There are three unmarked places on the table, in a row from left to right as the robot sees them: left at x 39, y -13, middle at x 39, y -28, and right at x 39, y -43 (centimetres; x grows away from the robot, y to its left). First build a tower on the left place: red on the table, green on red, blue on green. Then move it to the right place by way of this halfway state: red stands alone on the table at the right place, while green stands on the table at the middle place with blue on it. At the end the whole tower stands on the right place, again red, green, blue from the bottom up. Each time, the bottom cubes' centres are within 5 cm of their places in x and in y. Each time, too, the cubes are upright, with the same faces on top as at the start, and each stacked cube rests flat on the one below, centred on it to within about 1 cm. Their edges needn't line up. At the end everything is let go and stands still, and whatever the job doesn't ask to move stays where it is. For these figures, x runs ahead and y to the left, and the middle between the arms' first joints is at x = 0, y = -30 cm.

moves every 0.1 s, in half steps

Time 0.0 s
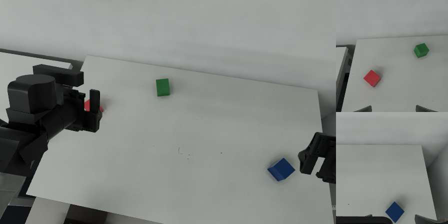C564 R590634284515568572598499481073 L446630314512567573598503481075

L495524513502490498500
L489548527501478496500
L480588543503450495500
L472618553504424497500
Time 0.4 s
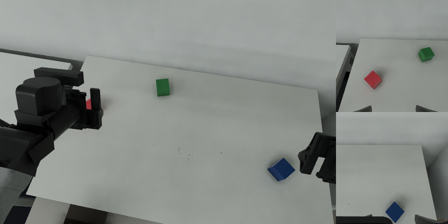C564 R590634284515568572598499481073 L444636317505566575600501493074

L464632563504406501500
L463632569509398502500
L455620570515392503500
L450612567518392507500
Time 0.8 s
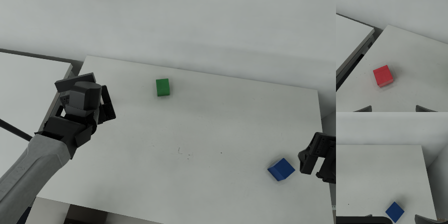C564 R590634284515568572598499481073 L442655326475567570595503531074

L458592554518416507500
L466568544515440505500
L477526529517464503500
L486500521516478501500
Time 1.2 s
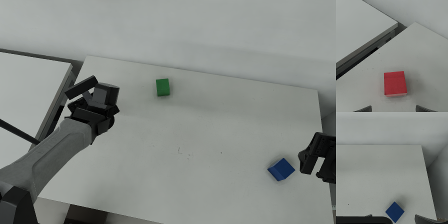C564 R590634284515568572598499481073 L437669333450563559579504562074

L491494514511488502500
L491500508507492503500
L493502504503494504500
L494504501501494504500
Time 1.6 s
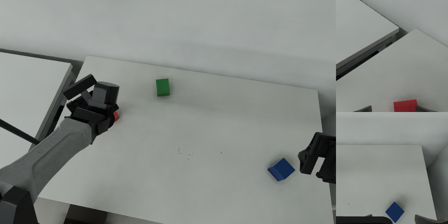C564 R590634284515568572598499481073 L437668334448561561577501564074

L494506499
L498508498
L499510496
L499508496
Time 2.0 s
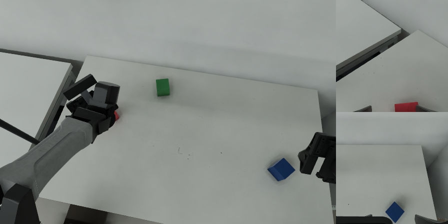C564 R590634284515568572598499481073 L436668335446560560575502566074

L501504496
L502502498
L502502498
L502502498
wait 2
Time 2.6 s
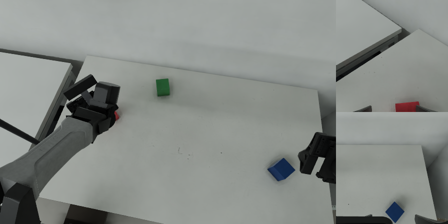C564 R590634284515568572598499481073 L436668334446560559575502566074

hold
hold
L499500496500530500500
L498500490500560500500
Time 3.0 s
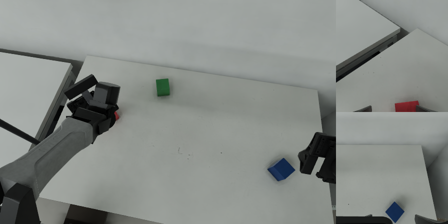C564 R590634284515568572598499481073 L436669335447560560576503564074

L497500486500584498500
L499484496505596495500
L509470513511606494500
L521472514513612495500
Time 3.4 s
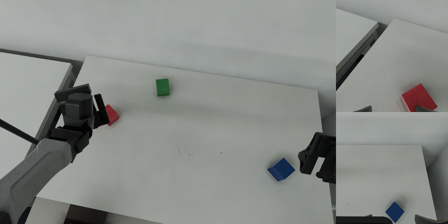C564 R590634284515568572598499481073 L433671330474565572595503532074

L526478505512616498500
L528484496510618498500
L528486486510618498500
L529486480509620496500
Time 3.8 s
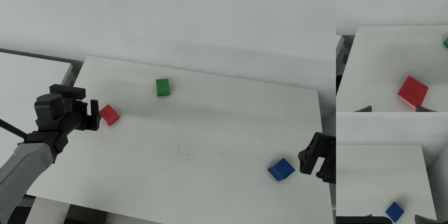C564 R590634284515568572598499481073 L431670330513564576599501483074

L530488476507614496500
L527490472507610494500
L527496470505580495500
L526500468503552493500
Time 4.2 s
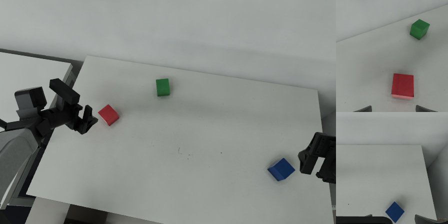C564 R590634284515568572598499481073 L431668329547562563580501440074

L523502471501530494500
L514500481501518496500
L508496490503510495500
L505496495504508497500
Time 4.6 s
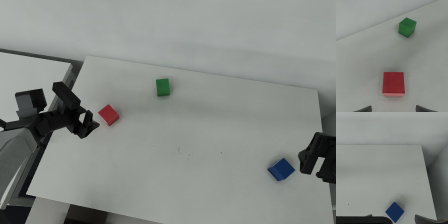C564 R590634284515568572598499481073 L434669325555561557572499431074

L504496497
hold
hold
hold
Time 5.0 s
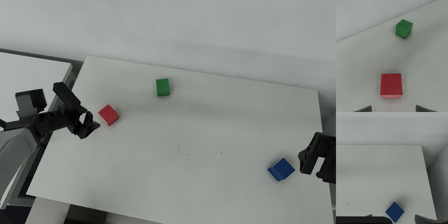C564 R590634284515568572598499481073 L435668325557560556571499429074

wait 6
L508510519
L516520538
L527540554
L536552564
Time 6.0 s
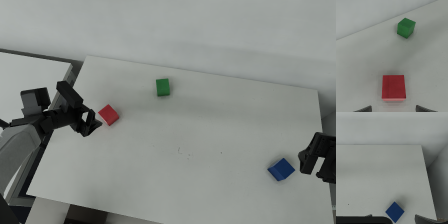C564 R590634284515568572598499481073 L436673328557561555571497429074

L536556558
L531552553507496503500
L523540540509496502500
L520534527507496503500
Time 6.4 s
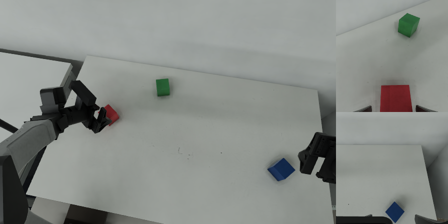C564 R590634284515568572598499481073 L441680334558560555570498429074

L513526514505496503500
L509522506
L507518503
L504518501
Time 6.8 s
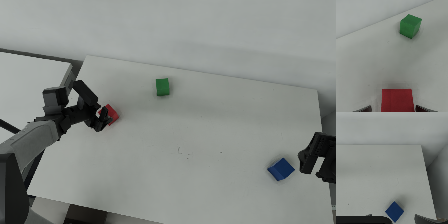C564 R590634284515568572598499481073 L442681336557559557571500430074

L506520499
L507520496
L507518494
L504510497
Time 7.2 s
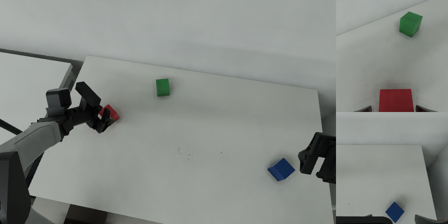C564 R590634284515568572598499481073 L442683335556560557571500430074

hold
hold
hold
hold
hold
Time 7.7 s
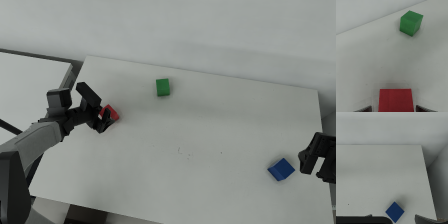C564 R590634284515568572598499481073 L442683335556560557572500430074

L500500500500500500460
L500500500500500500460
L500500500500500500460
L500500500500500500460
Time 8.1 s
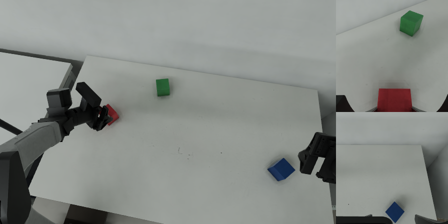C564 R590634284515568572598499481073 L442683335556560557572500430045

L500500500500500500460
L500500500500500500460
L500478500
L500456500
L519440492
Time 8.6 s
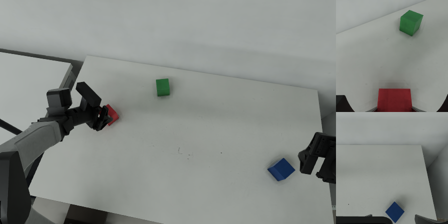C564 R590634284515568572598499481073 L442683335556561556572499430045

L538426484502496500490
L579430466504488499490
L608444449504480499490
L627472433502472498490
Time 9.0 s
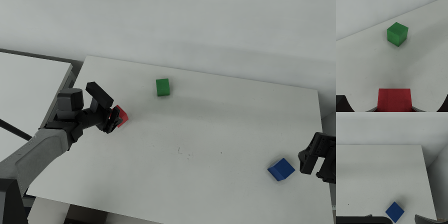C564 R590634284515568572598499481073 L457676328554561557573500431045

L626486437500464498490
L603496456504462499490
L584498473508460498490
L545510493511466496490
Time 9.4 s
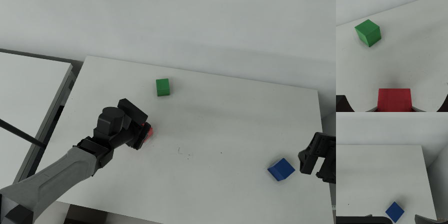C564 R590634284515568572598499481073 L478679316548564560578499438045

L520522506511472496490
L501524514509480496490
L493522518505486497490
L495506513505492497490
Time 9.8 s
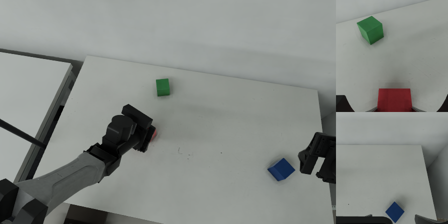C564 R590634284515568572598499481073 L479683317543562566583500445045

L496500509504494499490
L495500503
L494502501
L496502501
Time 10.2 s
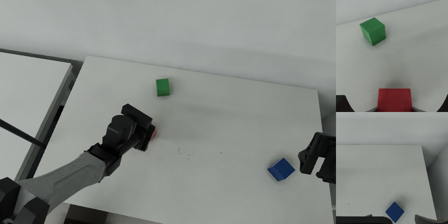C564 R590634284515568572598499481073 L479683318542561567584501446045

L496502499
hold
hold
hold
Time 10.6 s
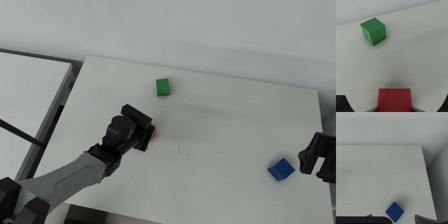C564 R590634284515568572598499481073 L479683318542561567585501447045

hold
L498500500500500500529
R500500500501500504500 L498500498500500500529
R507522494503490504500 L498476500500500500528
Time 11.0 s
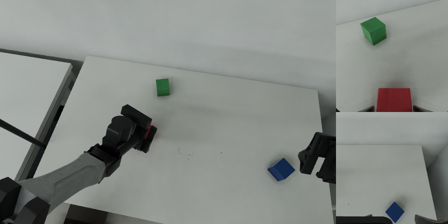C564 R590634284514568572598499481073 L479684318542561567585501447070

R514544487503480504500 L500450500500500500508
R520580478504454501500 L507422513
R523606471504432501500 L516394529
R517614474508412500500 L536400568505476497500
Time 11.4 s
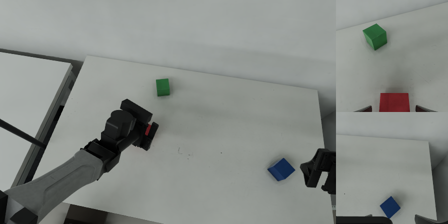C564 R597646278501568573600501497073 L480675320541561568585501448074

R510610480515398501500 L547426588502454498500
R503604487521394502500 L554464603498430500500
R501606485522394506500 L552500604492416502500
R492590483520416506500 L538514598491410504500
